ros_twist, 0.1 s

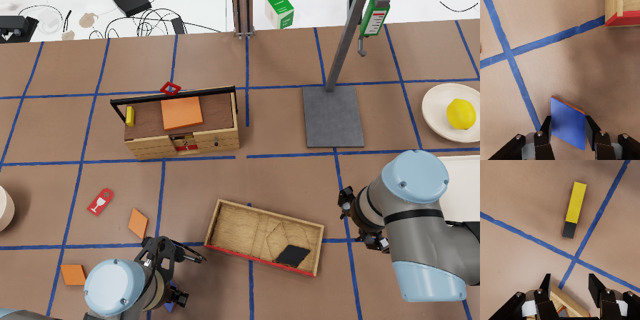R 327 -237 84, -1 0 -100, -90 -44 1, 52. L 201 195 16, -1 0 -100, -32 -95 0, 46. Camera 177 -12 798, 42 4 -91, -2 -100 -5

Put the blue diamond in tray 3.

right_twist: {linear: {x: 0.022, y: -0.058, z: 0.004}, angular: {x: 0.06, y: 0.01, z: -0.13}}
right_gripper: {position: 0.052}
left_twist: {linear: {x: 0.000, y: 0.000, z: 0.000}, angular: {x: 0.00, y: 0.00, z: 0.00}}
left_gripper: {position: 0.006}
